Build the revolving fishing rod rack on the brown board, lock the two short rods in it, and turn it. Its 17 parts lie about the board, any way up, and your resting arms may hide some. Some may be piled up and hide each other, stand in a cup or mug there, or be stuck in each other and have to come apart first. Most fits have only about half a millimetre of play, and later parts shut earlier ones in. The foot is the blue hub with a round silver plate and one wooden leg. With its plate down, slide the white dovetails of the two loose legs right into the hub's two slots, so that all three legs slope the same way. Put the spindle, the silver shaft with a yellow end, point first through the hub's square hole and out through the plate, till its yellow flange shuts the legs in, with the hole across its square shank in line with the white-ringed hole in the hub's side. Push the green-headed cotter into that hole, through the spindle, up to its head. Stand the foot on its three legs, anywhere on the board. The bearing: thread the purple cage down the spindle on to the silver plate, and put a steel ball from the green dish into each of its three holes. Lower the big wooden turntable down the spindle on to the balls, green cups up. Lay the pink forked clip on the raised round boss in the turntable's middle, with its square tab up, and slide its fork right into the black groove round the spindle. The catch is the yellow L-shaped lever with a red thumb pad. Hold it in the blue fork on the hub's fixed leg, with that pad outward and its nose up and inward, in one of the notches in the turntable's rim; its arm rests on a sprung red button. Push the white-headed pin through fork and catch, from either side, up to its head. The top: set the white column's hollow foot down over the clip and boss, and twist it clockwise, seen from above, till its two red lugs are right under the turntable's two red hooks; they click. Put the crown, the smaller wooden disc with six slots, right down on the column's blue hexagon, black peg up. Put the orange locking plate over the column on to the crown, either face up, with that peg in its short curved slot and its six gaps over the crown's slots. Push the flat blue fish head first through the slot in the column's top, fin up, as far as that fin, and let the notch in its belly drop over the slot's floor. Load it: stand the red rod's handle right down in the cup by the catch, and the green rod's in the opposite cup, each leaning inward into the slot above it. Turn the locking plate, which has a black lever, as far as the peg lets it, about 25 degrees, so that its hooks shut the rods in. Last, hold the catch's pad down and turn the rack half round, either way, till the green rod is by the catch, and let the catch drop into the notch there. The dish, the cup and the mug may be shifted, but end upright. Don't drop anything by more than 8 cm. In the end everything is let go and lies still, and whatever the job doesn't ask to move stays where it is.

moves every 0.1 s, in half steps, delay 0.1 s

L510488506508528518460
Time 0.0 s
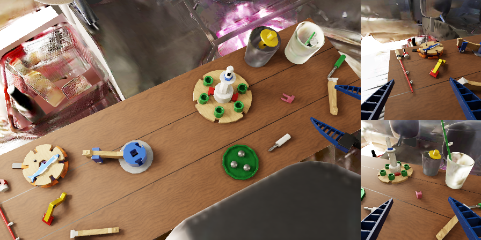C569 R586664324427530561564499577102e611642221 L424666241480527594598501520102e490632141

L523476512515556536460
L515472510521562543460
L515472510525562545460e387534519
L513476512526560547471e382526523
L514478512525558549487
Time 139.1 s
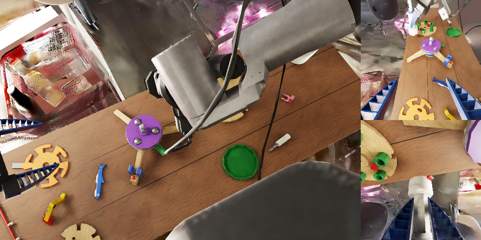C569 R494661338483586549405499469024e565570313 L438645292575551542549499413091e406585205

R493522497501494498490e495524507
Re503510503
hold
R498496504
R498496504
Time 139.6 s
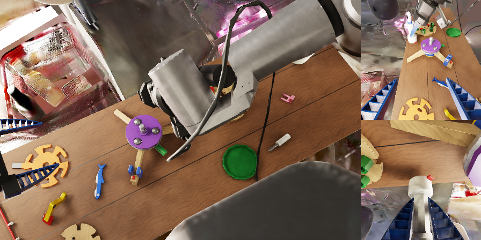C569 R491666337480586548408500461024e562575314 L438645292575551542549499413091e406585205

R498498504
hold
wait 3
R501514498
R501528498
R504532495
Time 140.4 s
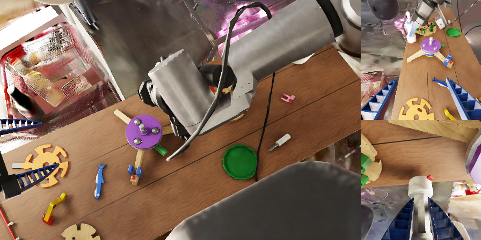C569 R491667338480585549408500462024e562576314 L438645292575551542549499413091e406585205

R503526497
R501514498500500500514e503520503
R501506498500500500514e505516504
R499502497498500499512
hold
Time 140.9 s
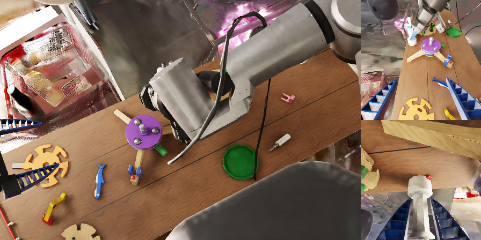C569 R491671337480585549408500462035e561579315 L438645292575551542549499413091e406585205

hold
hold
hold
R507476483
R512450470
R504458480
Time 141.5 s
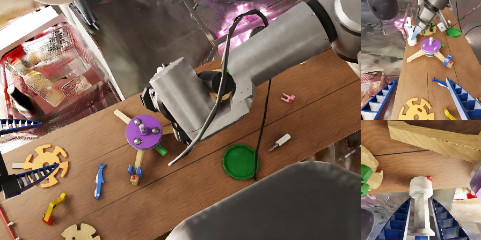C569 R492669335481586548407501462036e562578315 L438645292575551542549499413091e406585205

R498482495
hold
hold
hold
R547480476494510500540
R590462448488522502540
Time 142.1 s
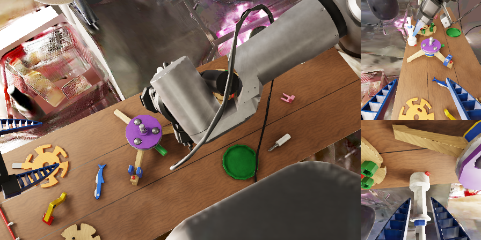C569 R494665332481586547407500463042e565575314 L438645292575551542549499413091e406585205

R611452446484532502540
R614456454480538501527
R609486497477550499515
R606516530475558498505
R574558562480550496500
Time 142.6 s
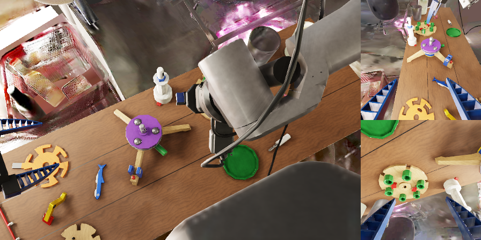C569 R522658324497594535400497498093e582568312 L438645292575551542549499413091e406585205

R540588577486538497500
R517564548493520497500
R509524515499506497500
hold
hold
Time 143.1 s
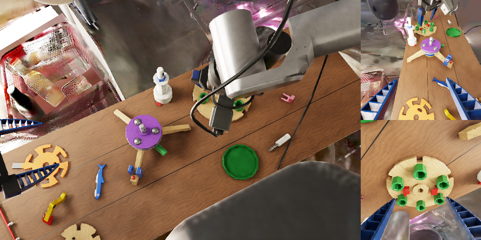C569 R530669335505596527402500521093e585574313 L438645292575551542549499413091e406585205

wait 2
R502520505
R504538510
R507544509
R505540509
R502524505498502499460
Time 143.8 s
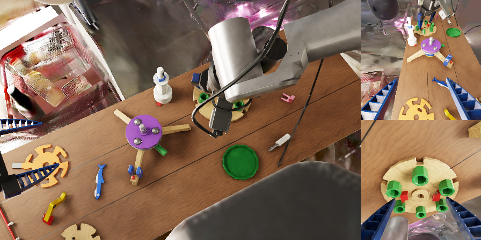C569 R530676337505596528402499520093e584577314 L438645292575551542549499413091e406585205

R502510501498502499460
R500500500500500500460
R500500500500500500460
R500500500500500500460
R500500500500500500460
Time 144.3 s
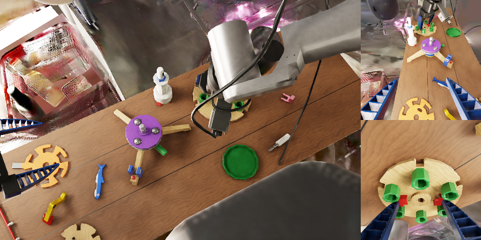C569 R530678337506596527402500521076e583578314 L438645292575551542549499413091e406585205

R500478500
R500456500
R496464505
R494484504
hold
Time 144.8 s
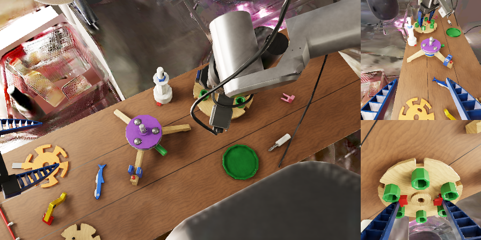C569 R530673337506596527402500521076e584575313 L438645292575551542549499413091e406585205

hold
R484442491499494502490
R471386482497488501490
R450356484501482503490
R447360481501478503490
R432372470501466503490
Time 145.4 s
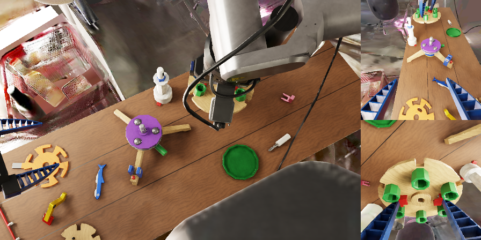C569 R525652332504597525401502511076e583567311 L438645292575551542549499413091e406585205

R419384461500458504490
R398440443498444504490
R387488437500436504490
R401526436499440502490
R418538447502448501490
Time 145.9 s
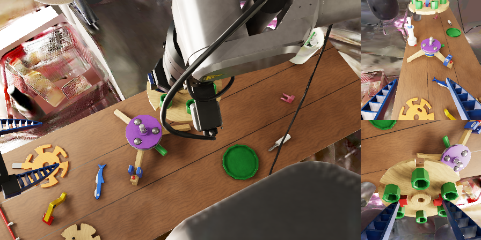C569 R502636320491597523406499466076e573561309 L438645292575551542549499413091e406585205

R425546450502450501490
R423546449501448503490
R436548457503456503490
R447548466504464502490
R476530479501480498490
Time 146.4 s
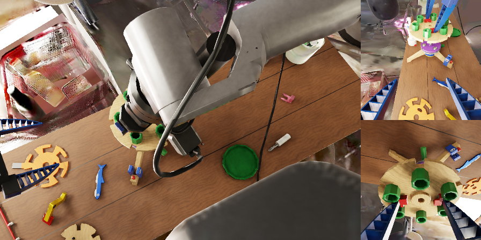C569 R483647308480596519429499429076e562566311 L438645292575551542549499413091e406585205

R494510493
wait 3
R500500500
R501500498
R501508498
R501516498
R501522498
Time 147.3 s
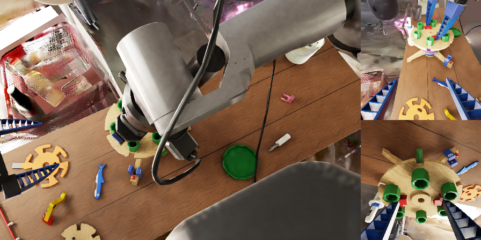C569 R482650307479596518433500426076e559568311 L438645292575551542549499413091e406585205

R501524498
R501530498
R501534498
R501528498e497504501
R501520498e498500499
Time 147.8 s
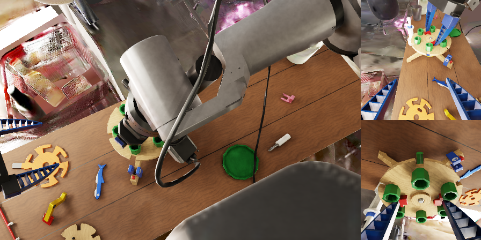C569 R482657307479596518433500426076e558571312 L438645292575551542549499413091e406585205

R501510498
R501504498
hold
hold
hold
R498500499499500502514
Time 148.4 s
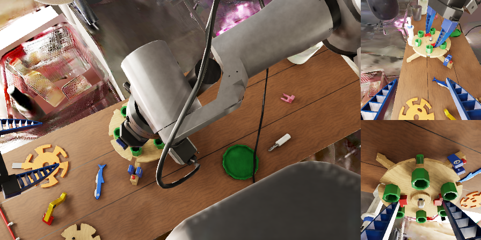C569 R482659307479596518433500426076e558571312 L438645292575551542549499413091e406585205

R498500499499500502513
R500500500500500500512
hold
hold
hold
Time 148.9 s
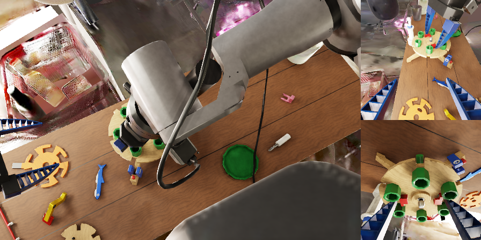C569 R482659306479596518433499425087e558571312 L438645292575551542549499413091e406585205

hold
R503490497
R504480495
R504468495 L498510484518516525460
R506464496 L494520467535532547460
R503476499 L491514464539540553460
R500492500 L491512468537542552469
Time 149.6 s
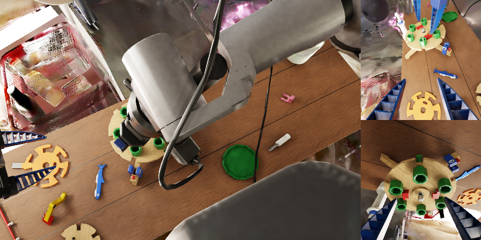C569 R483653305479596518433499426087e559568311 L437649287569560540533523408052e406583201

L492508471536546549481
L493508469533548550493
L494508472530550549500
L496508472529552546500
L495510474527556545500
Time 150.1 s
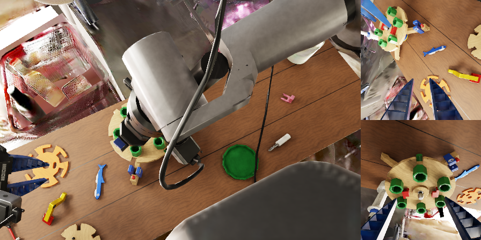C569 R483653305479596518433499426087e559568311 L435652279554578533474552419028e406578194

L493510474524558547500
L496510472521560543500
L496512472518562542500e501502487
L496514472516562541500e499506493
L499516471512564539500
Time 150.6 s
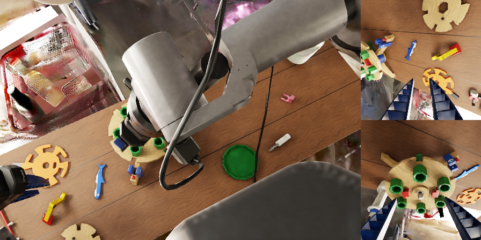C569 R483653305479596518433499425087e559568311 L433656273535590525419543460028e407577191

L498520469508566538500
L498522473506568537500
L500526474503568536500
L500530474499568534500
L501540477496564531500
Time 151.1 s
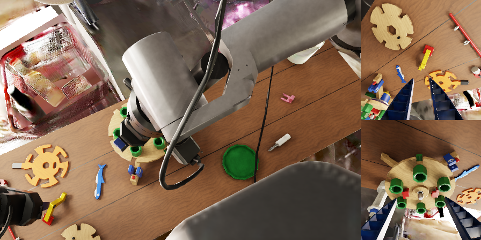C569 R483653305479596518433499425087e559568311 L432662265515598516403512519028e407577192

L501550481494560526500
L503532488495534513500
L503512493497510503500e498514506
Le498510499
hold
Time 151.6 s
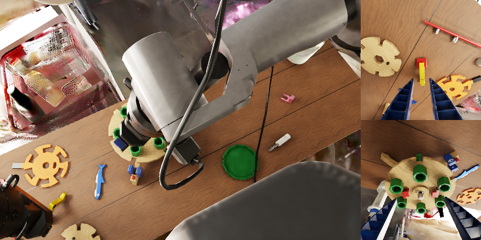C569 R483653305479596518433499425087e559568311 L432669262505599510413499549028e406580197

hold
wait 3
L501520503
L500538504
L501544503
L498540504
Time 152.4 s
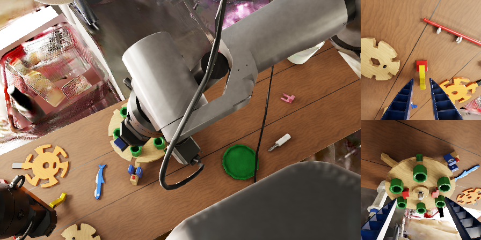C569 R483653305479596518433499425087e559568311 L432673263505599510413499550028e406582199

L499524502500496500472
L500510500500496500472
L500502500500500500485
L500500500500500500491
L500500500500500500491
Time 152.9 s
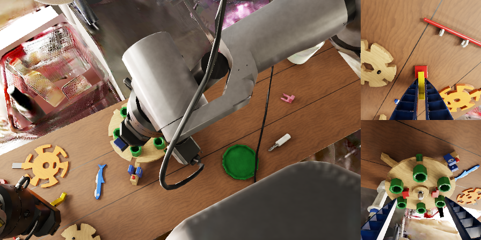C569 R483653305479596518433499425087e559568311 L432677263504599510413499549010e405584200

L500500500500500500491
L500478500
L500456500
L497464503
L497486503
hold
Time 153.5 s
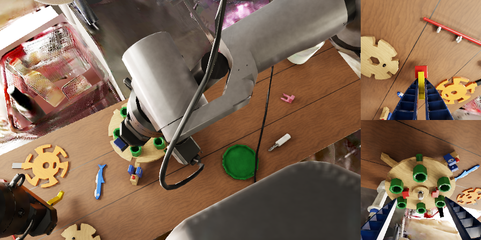C569 R483653305479596518433499425087e561568311 L432672263504599509413499549010e406582199

hold
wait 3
R513476484495484524460 L549474513506520485491
R524450467491466548460 L597448527511538472491
R538454459495458561460 L617432537520548463491
R538468455500454563466 L619432536526554459491
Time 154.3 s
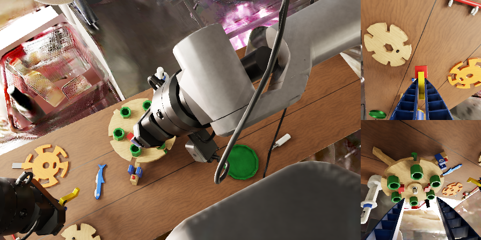C569 R485646301455589510449483415051e579569311 L445665266520597512424507565010e406582199

R541484452506454561478 L615434536531548456491
R539488458510456560490e639538434 L614436533533546457491e494532509
R537498457512458555500 L615436532534540460491e494542515
R530500463512464550500 L616436532535532462491
R521504465512468546500 L568464519520516478491
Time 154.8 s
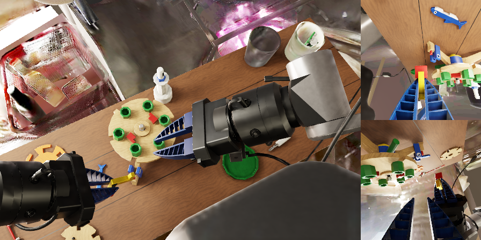C569 R491639289415552488502480402023e613577300 L475648274560577521462505592010e405586201

R514500460516464545500 L522490505505504493491
R502512464513470538500
R486512466511476532500 Le499518502
R487510479504486517500e484546517 Le499518502
R494506493500496504500e501524503
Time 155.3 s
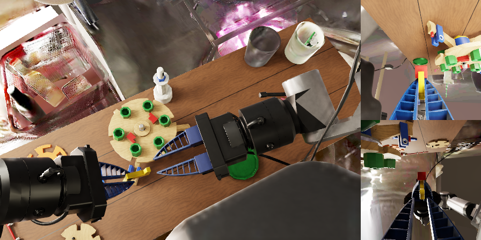C569 R492639280408523468532498405023e610582304 L480645276565573522466502594010e405589202

R498500504
hold
hold
hold
hold
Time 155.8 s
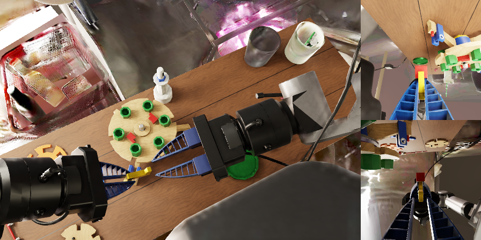C569 R491640280408522468533499406023e610585304 L481645276565572522466502594010e405590202

hold
hold
R485504494
R470508488
R467508485
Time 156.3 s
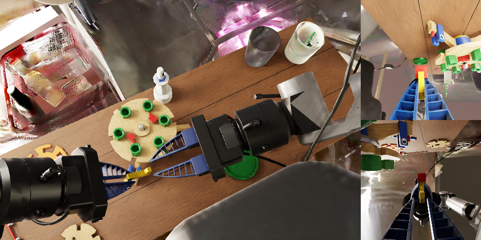C569 R489640279408522468532499405023e609586305 L481645276565572522467502594010e405590202

R469506485
R481504492500498500478
R493500495500498500478
R500500500500500500489
R500500500500500500492
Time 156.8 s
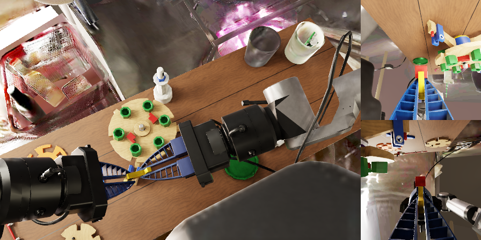C569 R485641277408522467533498406010e606590307 L481645276565572522466502594010e405590202

R500500500500500500492
R500500500500500500492
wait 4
L500500500500500500514
L500500500500500500512
L500500500500500500510
hold
hold
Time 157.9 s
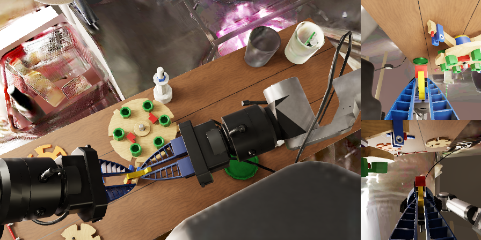C569 R485641277408522467533498406010e606590307 L481645276565572522467502594021e405590202

hold
L486484497
L473470491
L458458496492488488513
L457456500483478478513
R485502520474510483492 L462470508474468468508e499518471
R473506541451522467492 L473482513467460459500e498532478
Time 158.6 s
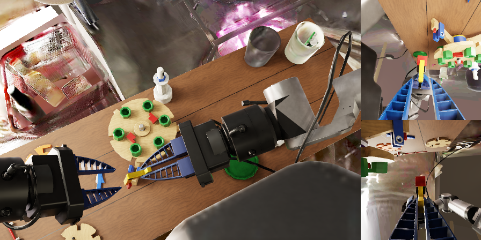C569 R484642278408523468531493405010e605589308 L474637274571566522458514590033e405588197

R471502544445526465492 L481494516461456454500
R475502540443528466492 L481496520459454453500
R479500535444532468492 L482498523455454451500
R483498532446534469492e500502500 L482504523452452453500
R488494525444534473492 L484506524451452452500
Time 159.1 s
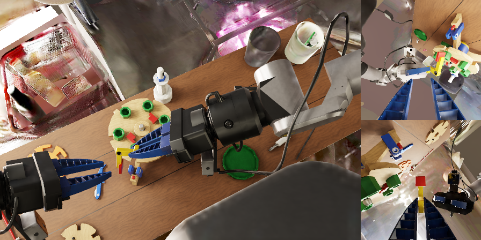C569 R478643289410538477496441420010e602585309 L470634279584543533446564555033e405594191

R489494528445536476492 L485506520451454452500e502518473
R493494527447538476492e518558492 L487508521450454454500e504516474
R493492527451540478492e513558495 L491506522451454452500
R496488526449544481492 L494508521448456453500
R497486524450542484492 L494512521448456453500
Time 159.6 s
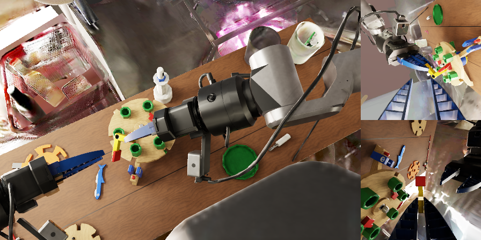C569 R477643296414549486458416466010e604593308 L467635286581525553472596497033e405596186

R501488520450542484492 L495512522448458453500
R502488520450544484492 L496514520447458455500
R504484521452548485492 L499512523449456455500
R506482522451550487492 L503512525447456455500
R508476523453548489492 L510514528452462459500
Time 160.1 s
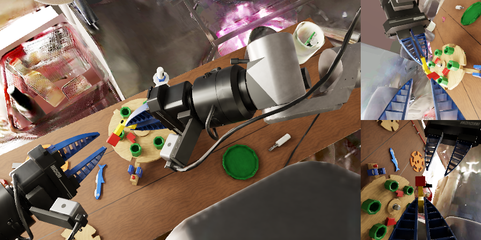C569 R478641302419558497443423528010e602595309 L465637293565524572524584451033e406595183

R512476524453550489492e490504504 L515512532459466464500
R506482517474530494492e492508503 L514506519476482479500
R498490506496506500492 L509500504493496495500
hold
hold
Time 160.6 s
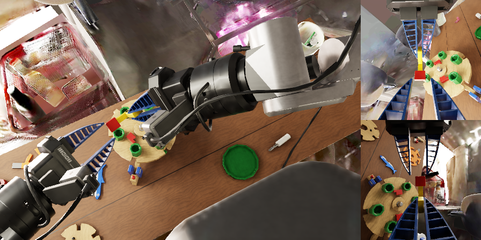C569 R480637306423563503451437560010e600595310 L467639297556529577550562440033e405594186

hold
hold
L505502513
L513504527502500501500
L519506532
L518508529
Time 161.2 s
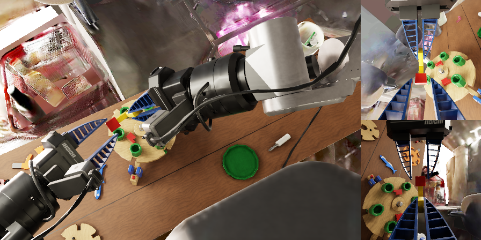C569 R480637306422563503451437560010e600595310 L469640300556529578550563441033e405596188

L511506515500500500467
L502502505500500500467
L499502502500500500479
L499502502500500500479
L499502502500500500479
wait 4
R501500498500500500514
R501500498500500500513
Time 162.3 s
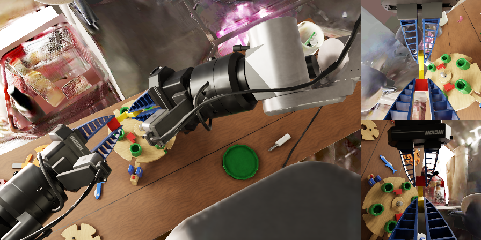C569 R480638306422563503451437560010e600595310 L471641303556529578550563441022e405598192

R501500498500500500511
hold
hold
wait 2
R511492500
R522482500
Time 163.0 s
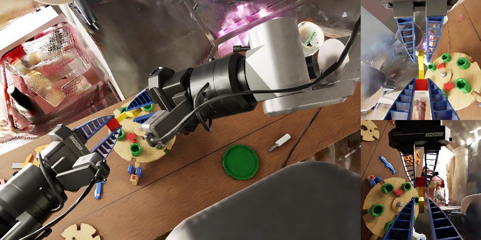C569 R480637305422563502451437560021e601595310 L470641303556529578550563441022e405598192

R533472503
R540470501
R524482503 L487500452497490490490
R507494503 L476502406493480480490
L475526375486466464490e556550326
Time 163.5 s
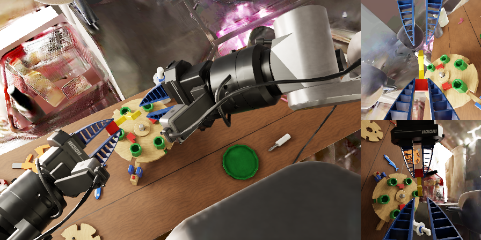C569 R487632306422563503451437560021e607589306 L470640299555527579554561442022e407601186

L482544365484454450490e594572301
L497568376483444435490e638614299
L500590388482436423490e683632305
L510598427483436424490e699636350
L528590468488448435490e688616415
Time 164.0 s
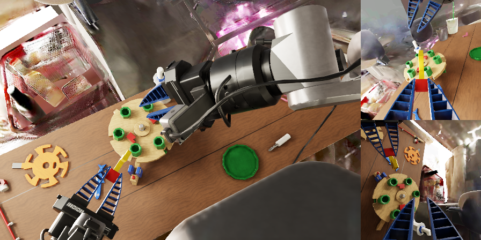C569 R487632306422563503451437560021e607589306 L471651278537516592588527460022e425620155

L530572501495472459490
L520562515499486476490
L509536510500494489490
L505512504
hold
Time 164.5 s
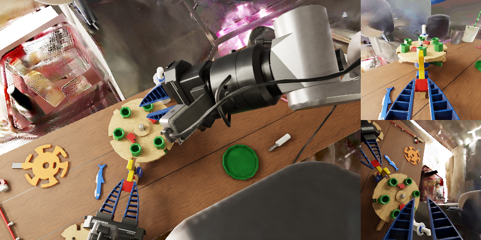C569 R487632306422563503451437560021e607589306 L475666278521511597598499479022e452638147

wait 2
L503500499
L504498500
L502500501
L500504500
L500506500
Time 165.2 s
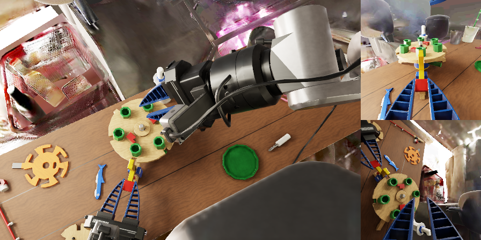C569 R487632306422563503451437560021e607589306 L476666278521511597598500479022e452638147

L500508500
hold
hold
hold
hold
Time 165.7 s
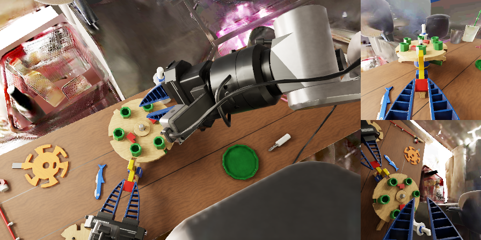C569 R487632306422563503451437560021e607589306 L475667278521511597598500479022e452639147

L501502498500498500490
L501504498
L501508498
L500510500
L500506500
L500506500
